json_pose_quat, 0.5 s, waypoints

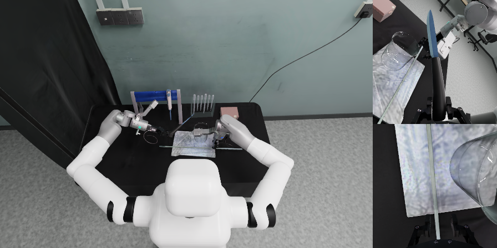R 464 -141 63, 10 10 -99, 99 -7 9, 35. L 438 119 219, -10 -91 -41, -71 -22 67, 23. Camera -136 5 1222, 54 2 -84, 3 -100 0
{"right": {"position": [0.464, -0.141, 0.063], "rotation": [0.003, -0.728, -0.682, -0.071], "gripper": 0.035}, "left": {"position": [0.438, 0.119, 0.219], "rotation": [0.516, 0.763, -0.348, 0.173], "gripper": 0.023}}

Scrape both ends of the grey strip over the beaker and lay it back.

{"right": {"position": [0.462, -0.132, 0.050], "rotation": [-0.003, -0.706, -0.708, 0.001], "gripper": 0.034}, "left": {"position": [0.438, 0.118, 0.221], "rotation": [0.518, 0.762, -0.348, 0.175], "gripper": 0.013}}
